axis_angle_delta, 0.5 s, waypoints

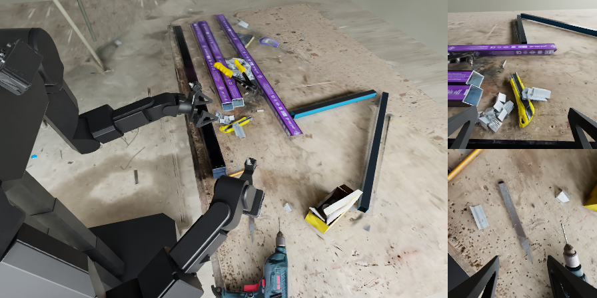R 464 -81 116, 34 21 -92, 81 -57 17, 54. L 440 331 123, 93 3 -35, 3 -100 -1, 99. Camera 328 -397 757, 14 63 -76, 98 -21 0

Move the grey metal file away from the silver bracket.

right position: 1.2 2.7 -1.1; rotation: -0.55 0.55 0.63 21.9; gripper: 4.5
left position: -0.3 0.5 -0.6; rotation: -0.25 0.89 0.39 1.2
